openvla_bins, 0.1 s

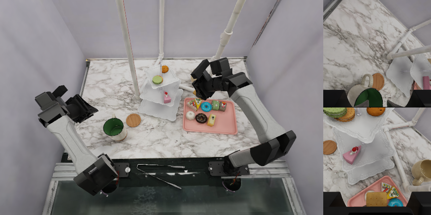R 186 -66 856, -47 -2 88, 63 -71 32, 34. L -308 24 809, 22 -26 94, 77 -55 -33, 32. Camera 961, 0 -49 -87

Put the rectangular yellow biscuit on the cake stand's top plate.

115 119 121 130 126 138 93 128 128 128 128 128 128 111
